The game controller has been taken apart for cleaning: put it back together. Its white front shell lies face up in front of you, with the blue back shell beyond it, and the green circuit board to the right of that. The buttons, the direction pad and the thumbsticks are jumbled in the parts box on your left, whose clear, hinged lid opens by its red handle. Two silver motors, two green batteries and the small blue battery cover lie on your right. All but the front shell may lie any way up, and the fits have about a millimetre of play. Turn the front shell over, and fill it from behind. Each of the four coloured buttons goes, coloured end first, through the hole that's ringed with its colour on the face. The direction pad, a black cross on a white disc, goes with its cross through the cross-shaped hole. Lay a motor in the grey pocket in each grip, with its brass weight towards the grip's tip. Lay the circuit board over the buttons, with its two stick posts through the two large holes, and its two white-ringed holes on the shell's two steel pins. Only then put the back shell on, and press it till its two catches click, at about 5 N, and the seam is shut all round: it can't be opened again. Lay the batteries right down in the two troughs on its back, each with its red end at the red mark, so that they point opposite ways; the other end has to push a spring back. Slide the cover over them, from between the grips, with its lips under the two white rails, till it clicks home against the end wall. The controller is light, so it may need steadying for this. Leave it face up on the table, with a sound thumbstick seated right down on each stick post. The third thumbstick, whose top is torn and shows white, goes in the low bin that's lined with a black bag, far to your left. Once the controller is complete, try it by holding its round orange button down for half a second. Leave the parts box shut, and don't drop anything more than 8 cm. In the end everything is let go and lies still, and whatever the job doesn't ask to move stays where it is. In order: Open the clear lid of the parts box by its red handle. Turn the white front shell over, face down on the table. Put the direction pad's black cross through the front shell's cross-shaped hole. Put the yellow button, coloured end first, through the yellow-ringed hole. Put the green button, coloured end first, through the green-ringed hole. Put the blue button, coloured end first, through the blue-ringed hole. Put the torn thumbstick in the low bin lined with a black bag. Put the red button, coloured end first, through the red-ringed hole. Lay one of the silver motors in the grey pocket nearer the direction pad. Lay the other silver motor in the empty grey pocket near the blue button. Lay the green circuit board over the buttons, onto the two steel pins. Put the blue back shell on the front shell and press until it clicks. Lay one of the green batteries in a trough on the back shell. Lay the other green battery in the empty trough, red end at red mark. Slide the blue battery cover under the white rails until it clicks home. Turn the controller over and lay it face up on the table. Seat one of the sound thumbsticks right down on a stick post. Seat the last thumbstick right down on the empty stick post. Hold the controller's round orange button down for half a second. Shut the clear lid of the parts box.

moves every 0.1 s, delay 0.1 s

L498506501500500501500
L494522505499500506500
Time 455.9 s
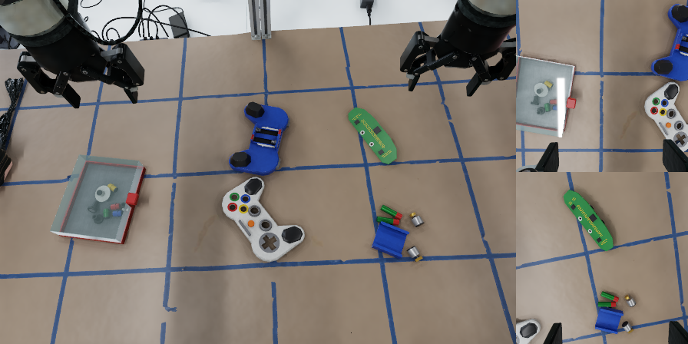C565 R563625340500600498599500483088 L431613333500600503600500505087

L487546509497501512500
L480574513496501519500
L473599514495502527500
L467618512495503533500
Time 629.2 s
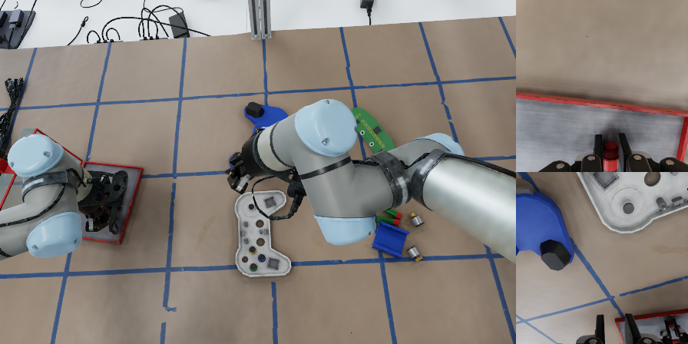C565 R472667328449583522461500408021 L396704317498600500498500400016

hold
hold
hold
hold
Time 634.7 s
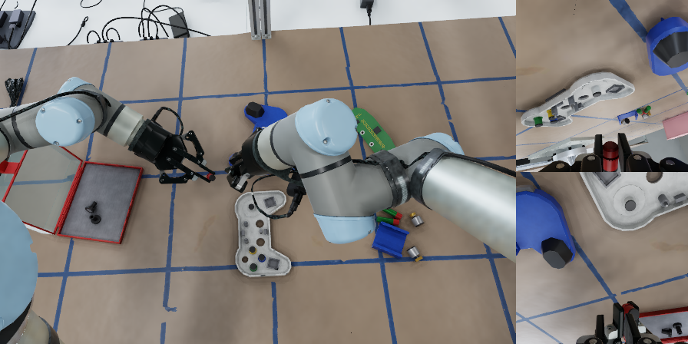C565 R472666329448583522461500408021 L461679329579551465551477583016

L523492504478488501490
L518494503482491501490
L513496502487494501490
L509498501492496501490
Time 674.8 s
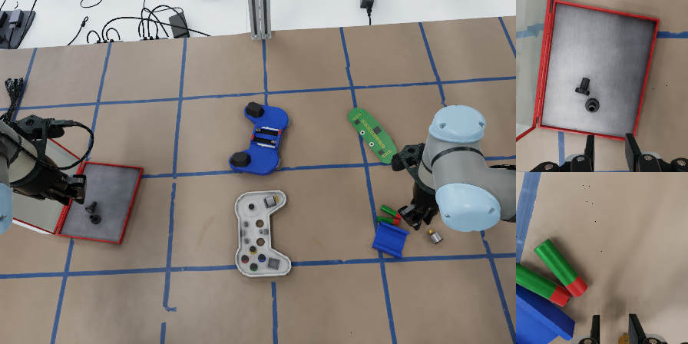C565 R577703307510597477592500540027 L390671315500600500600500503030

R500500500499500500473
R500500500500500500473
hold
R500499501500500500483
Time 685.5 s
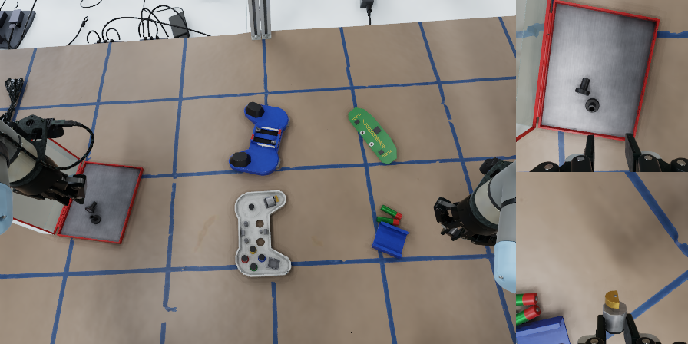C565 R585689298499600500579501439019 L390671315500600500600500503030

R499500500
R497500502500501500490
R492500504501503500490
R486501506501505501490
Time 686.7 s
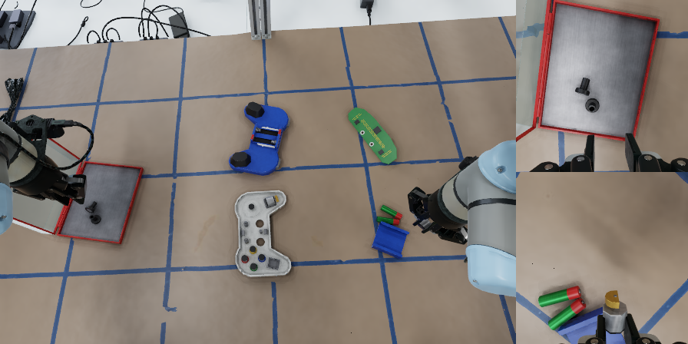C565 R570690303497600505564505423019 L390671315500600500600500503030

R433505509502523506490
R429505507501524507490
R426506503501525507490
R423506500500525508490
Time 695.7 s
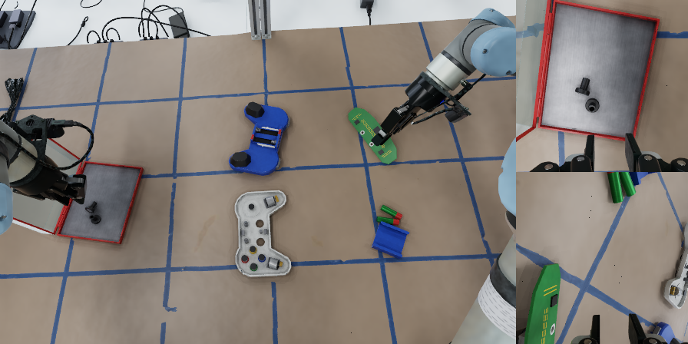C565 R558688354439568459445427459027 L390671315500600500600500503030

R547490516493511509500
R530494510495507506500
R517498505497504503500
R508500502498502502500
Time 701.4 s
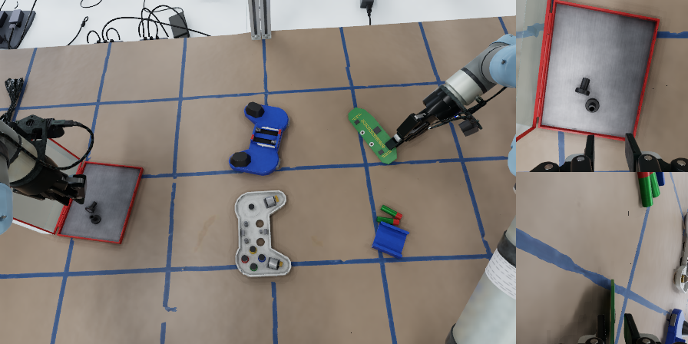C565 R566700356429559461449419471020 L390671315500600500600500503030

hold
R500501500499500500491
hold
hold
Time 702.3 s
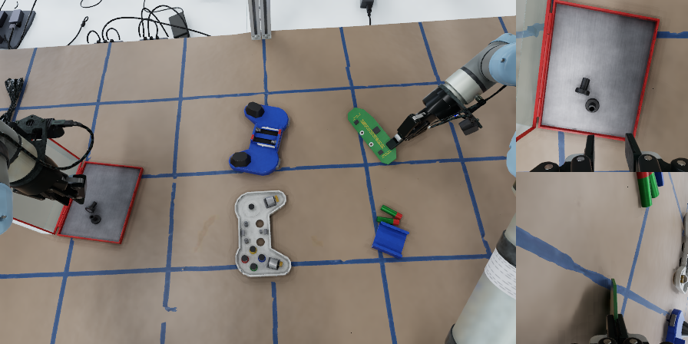C565 R566700356430559460449419471004 L390671315500600500600500503030

hold
R500494499
R500488499
R500482499
R500477500
R501476501
R501481501
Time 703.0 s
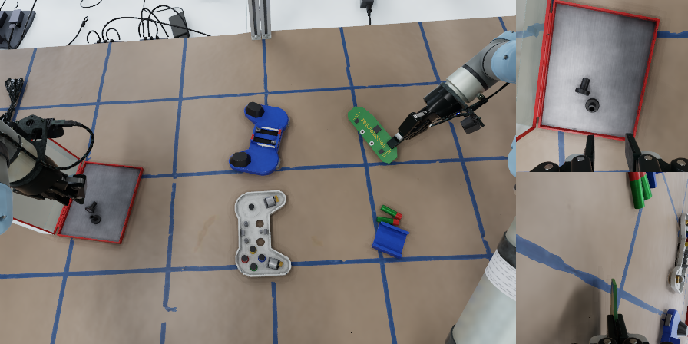C565 R566697355429558460449419471004 L390671315500600500600500503030

R501487501
R500491501
R500494501
R500496501
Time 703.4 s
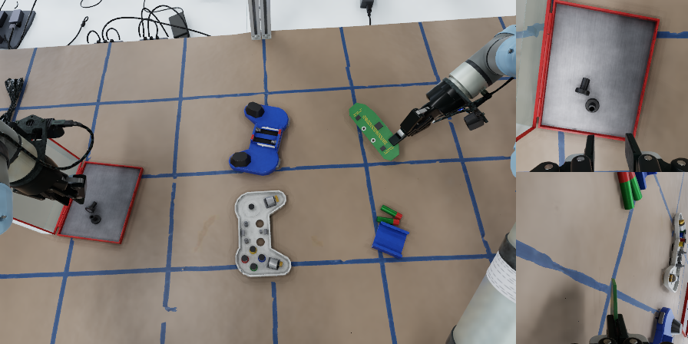C565 R566694356430558460449419471004 L390671315500600500600500503030

hold
hold
hold
hold
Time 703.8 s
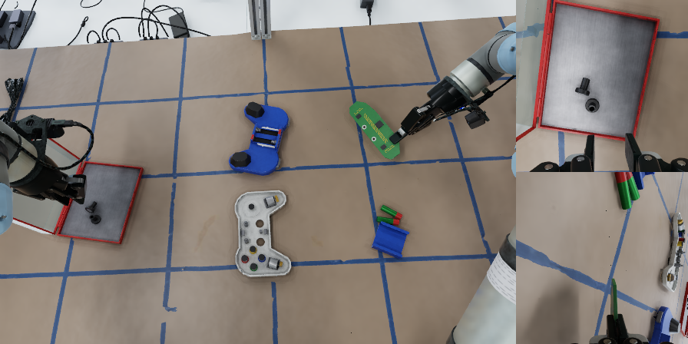C565 R566693356430559460449419471004 L390671315500600500600500503030

hold
R482498498
R436490492500502502497
R379478478498503504497
R388479479498503504497
R356470462497503506497
R391477467497502505497
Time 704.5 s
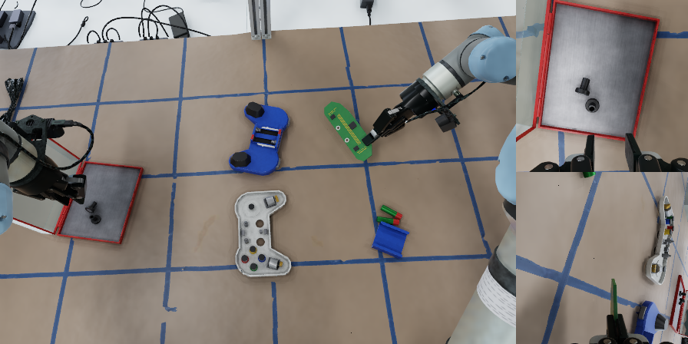C565 R545689353427557461450418473004 L390671315500600500600500503030

R380473455497502507497
R396475456496502506497
R422481465497501505497
R449487475498501503497
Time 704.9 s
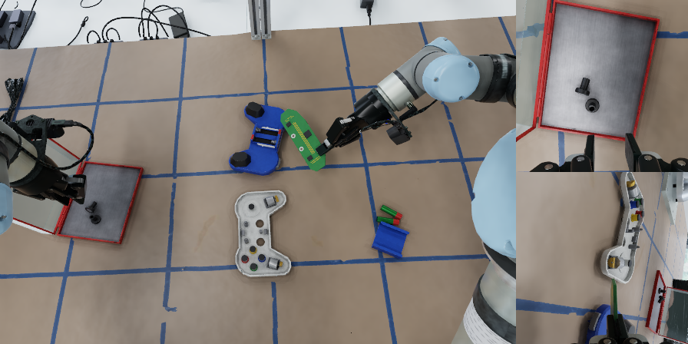C565 R517683343424552461454415476004 L390671315500600500600500503030

R473493485
R487497492
R494499496
R497500498
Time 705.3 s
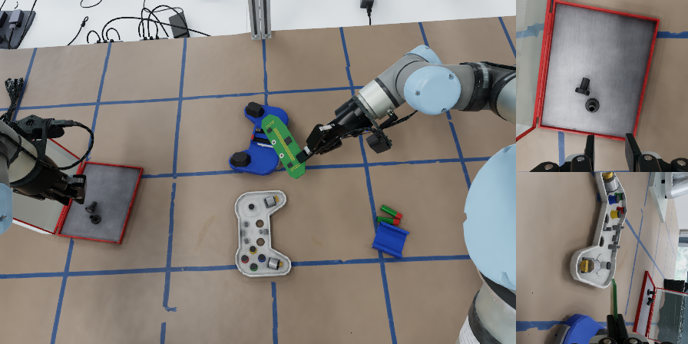C565 R508681339423550461456413477004 L390671315500600500600500503030

hold
hold
hold
hold
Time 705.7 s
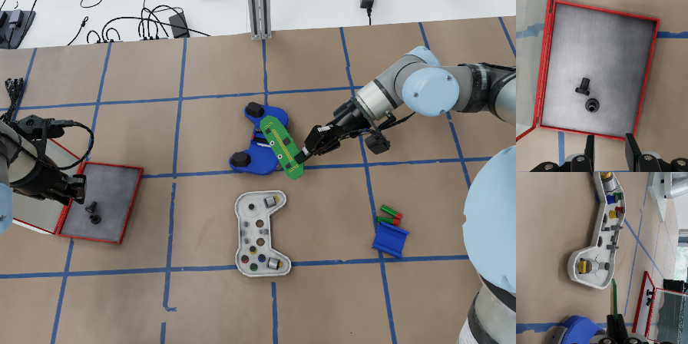C565 R507680338423550461456413477004 L390671315500600500600500503030

hold
L503500503
L510500510502498499500
L522501522504496498500
L538502536507493496500
L555503548509490494500
L573504558510488491500
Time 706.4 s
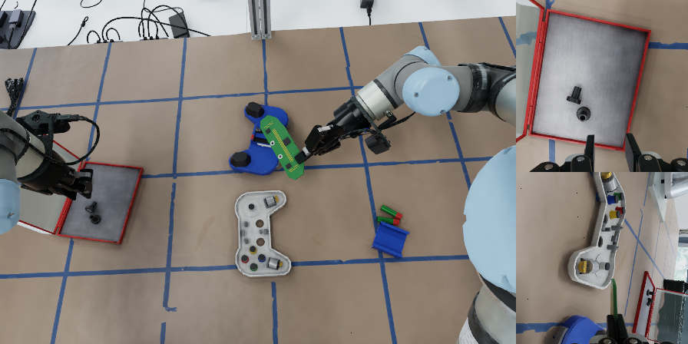C565 R507681338423550461456413477004 L394672319502600502600498506030

L592505564511486489500
L609505566511485486500
L589504550508488488500
L601504547508488486500
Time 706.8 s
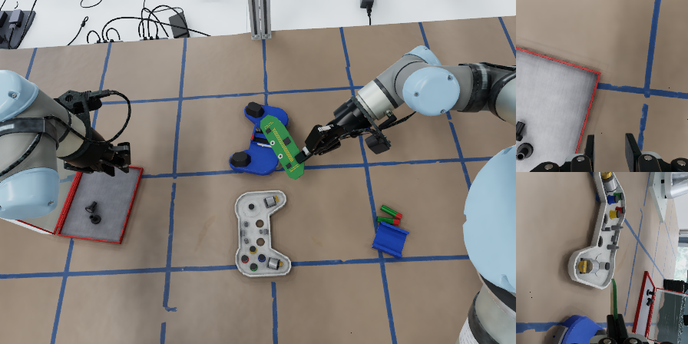C565 R507680339423550461456413477004 L414673334509599512598489517030

L612504542506488484500
L630505539505487481500
L606504529504490484500
L613504522502490483500
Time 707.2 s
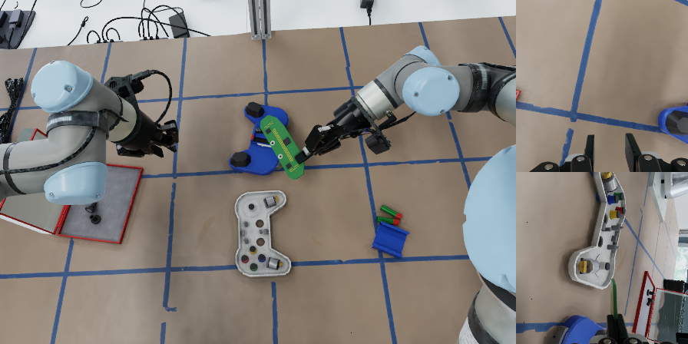C565 R507681338423550461456413477004 L440674345520596519594476526030

L617505515501491482500
L624505508499491481500
L625505502498491481500
L615504496497493482500
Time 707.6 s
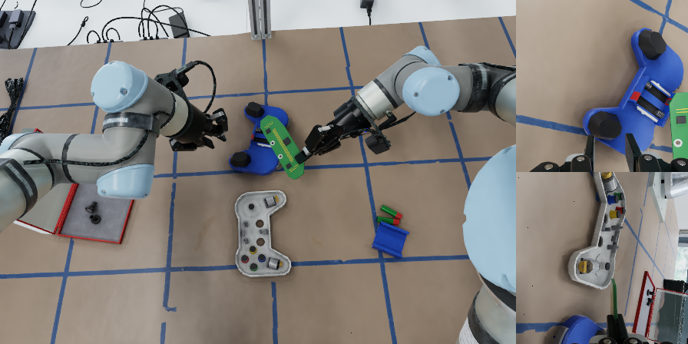C565 R507681338423550461456413477004 L468675350532592523587462532030

L597504492496494485500
L573503492497496488500
L547502494498498492500
L528501496499499495500
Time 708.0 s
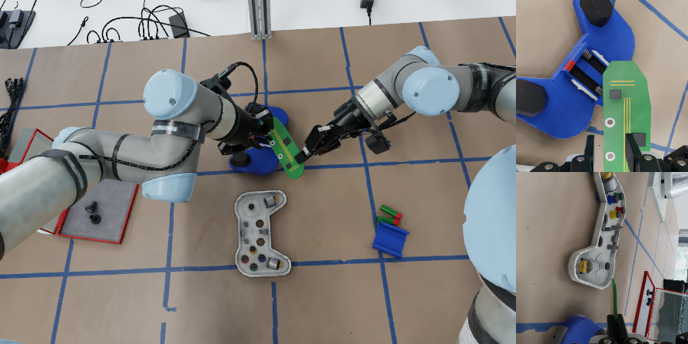C565 R507681339423550461456413477004 L492676349542588523579452538030

L514501498
L507500499
L504500500
L502500500
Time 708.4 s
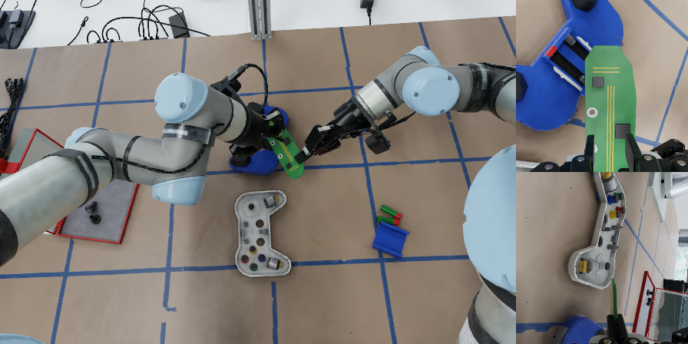C565 R507681339423550461456413477004 L497676348545586522577450539030

hold
hold
hold
hold
L501503501500500501537
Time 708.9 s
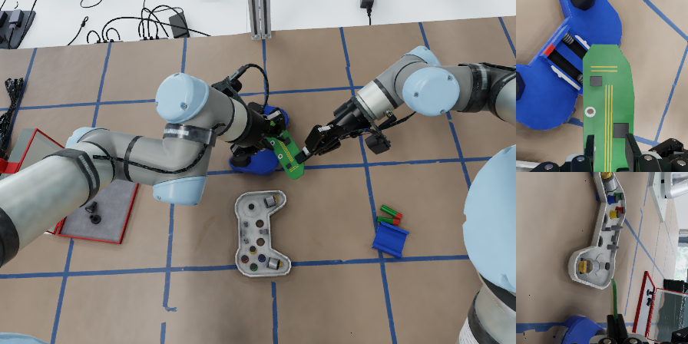C565 R507681338423550461456413477004 L497676348545586522577449539030

L503506502500500501537
L504509502500500501537
L505510503501500501537
L505510503501501500524
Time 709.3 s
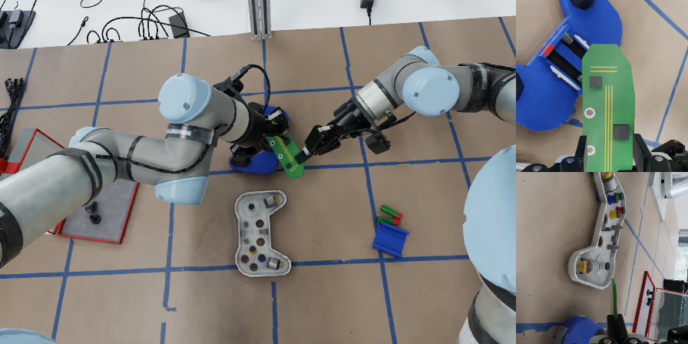C565 R507681338423550461456413477004 L498677348545586522577450539050

L505510503501501500510
L504509503
L504508502
L503506502
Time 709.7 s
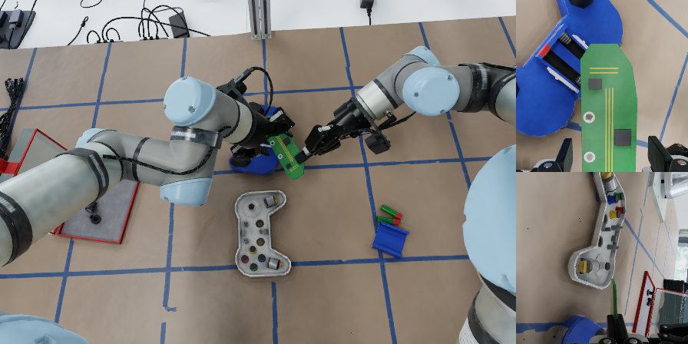C565 R507681338423550461456413477004 L499679349545586523578450538067

L503505502
L502505501
L502505501
L502505501
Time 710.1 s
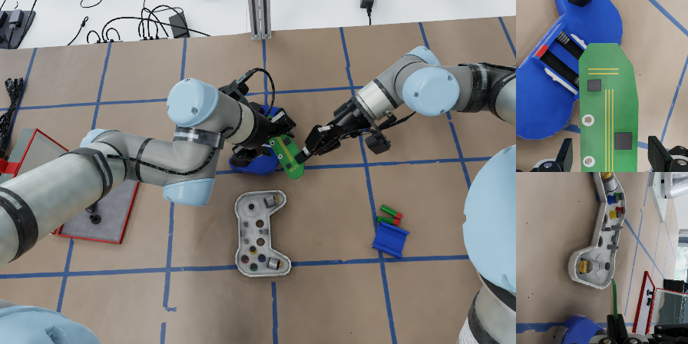C565 R507681338423550461456413477004 L500681350545586523578449538067

L502505501
L502504501
L502504501
L502504501
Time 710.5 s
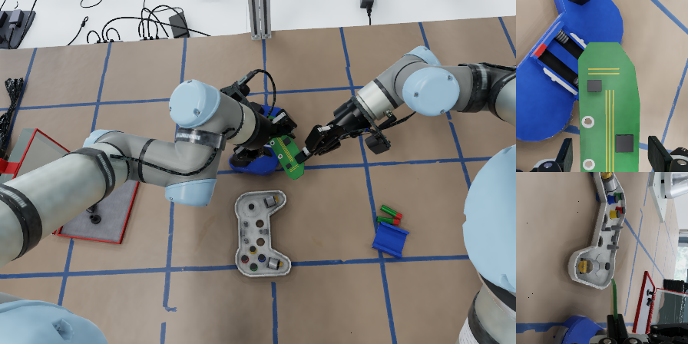C565 R507681338423550461456413477003 L500682350545586523578449537067

L501504501
L501504501
L501504501
L501503501
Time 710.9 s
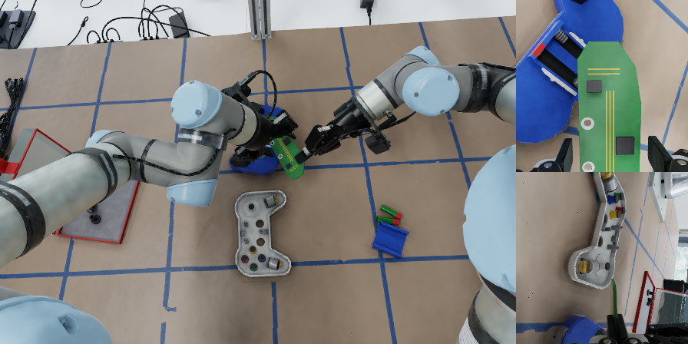C565 R507681338423550461456413477003 L501683350545586523578449537067

L502503501
L502503501
L501503501
L501503501
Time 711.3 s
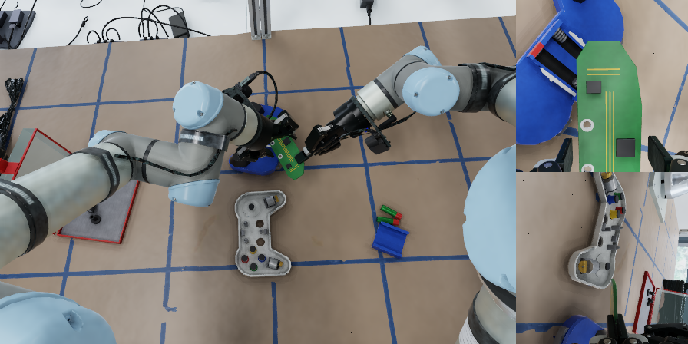C565 R507681338423550461456413477003 L501684350545586523578449537067

L500502501
hold
hold
hold
L500500500500500500460
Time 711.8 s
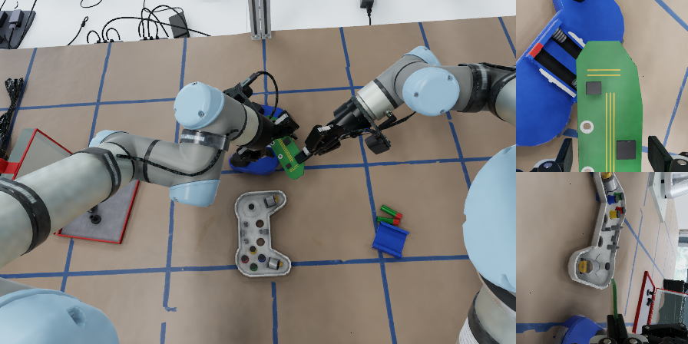C565 R507681338423550461456413477003 L501684351545586523578449538067

L500500500500500500460
L500500500500500500460
hold
L500500500500500500460
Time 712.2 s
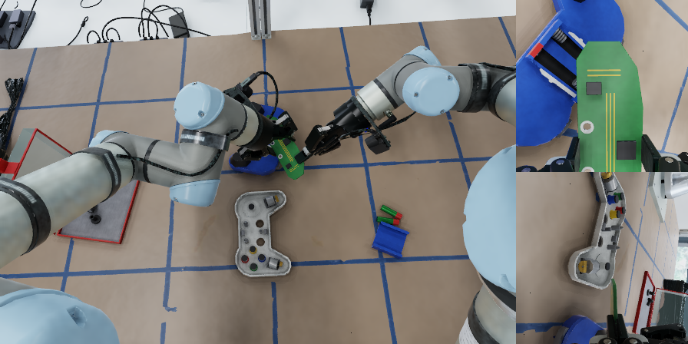C565 R507681338423550461456413477003 L501684351545586523578449538053

L500500500500500500460
R500500500500500500522 L500500500500500500460
R500500500500500500522
R505497502500500500522
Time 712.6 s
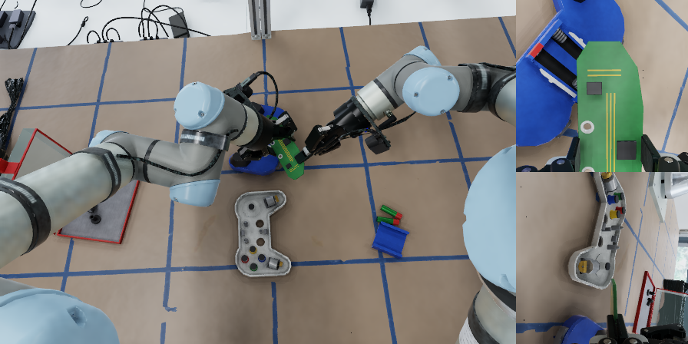C565 R507681338423550461456413477003 L501684351545586523578449538053

R509494504500500500522
R512492506500500500513
R514491507
R514490507
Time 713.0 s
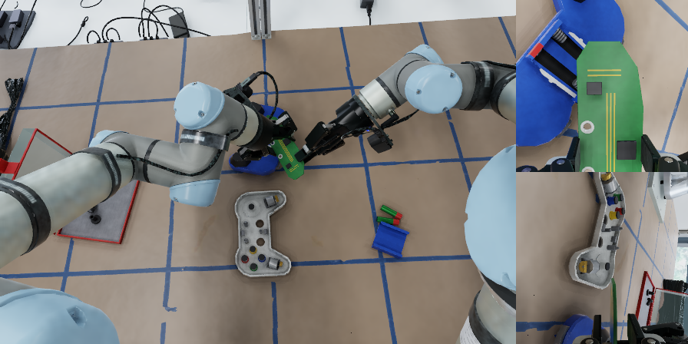C565 R509680339423550461456413477025 L501684351545586523578449538053

R513491507
R512491507
R511492506
R510493506
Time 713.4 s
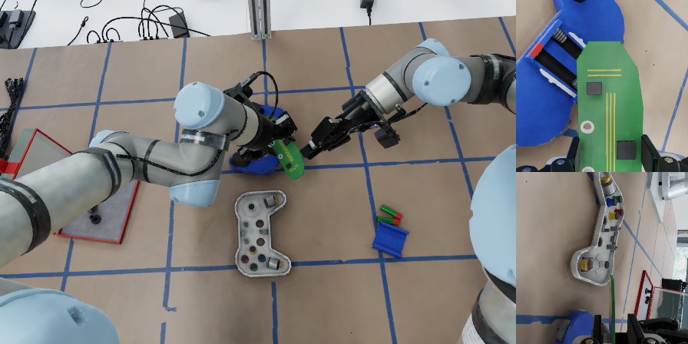C565 R512678341423550461456413477025 L501684351545586523578449538053

R509494505
R508490505
R508486504
R508482504
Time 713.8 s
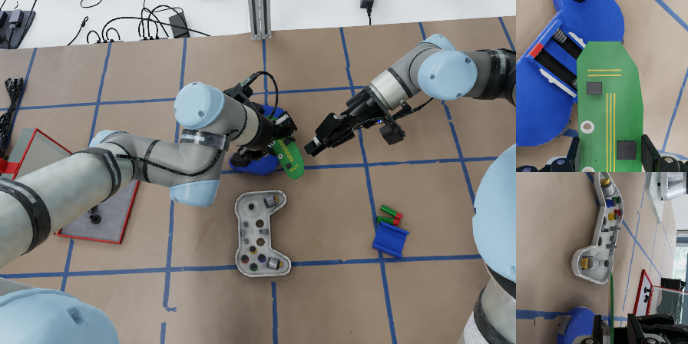C565 R514676342423550461456413477025 L501684351545586523578449538053

R507481504
R505485503
R504490502
R502494501
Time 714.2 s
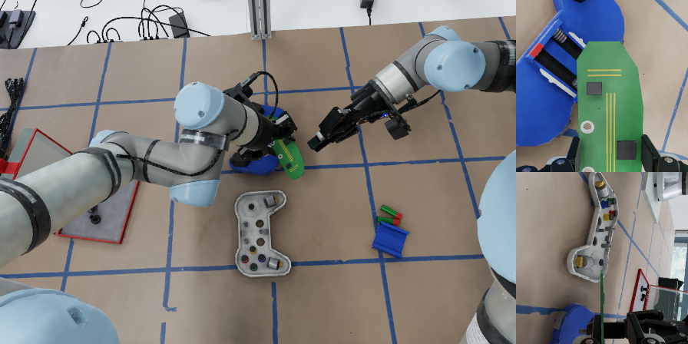C565 R515672342423550461456413477025 L501684351545586523578449538053

R501497501
R501498501
hold
hold
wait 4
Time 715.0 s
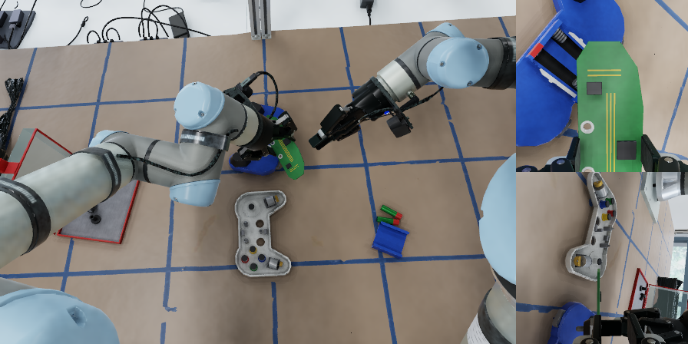C565 R516671343423550461456413477025 L501684351545586523578450538053

L497498492500501503490
L491493471498505509490
L480488441496511517490
L467481410494517524490
L456478389493521529490
L450478384493523529490
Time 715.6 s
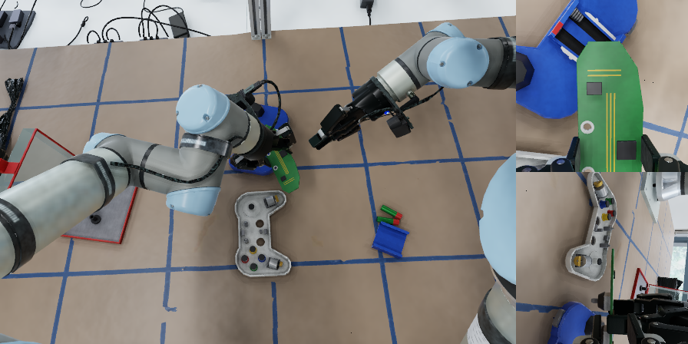C565 R516671343423550461456413477025 L498682339536592517586460533053

L455482401493520524490
L467488430495514517490
L479493457497509510490
L489496477498505505490
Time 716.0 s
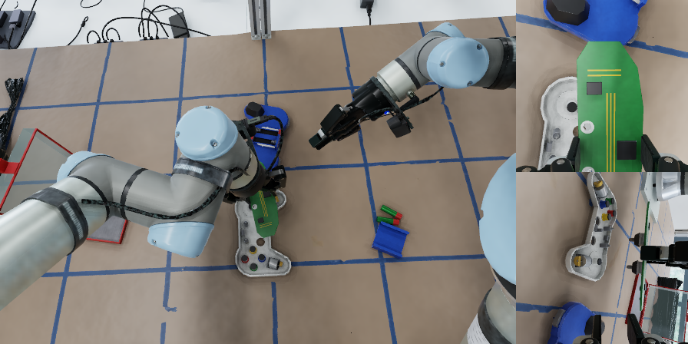C565 R516671343423550461456413477025 L488678315518598507596481520053

L494498488499502503490
L497498494
L498499496
L499499498
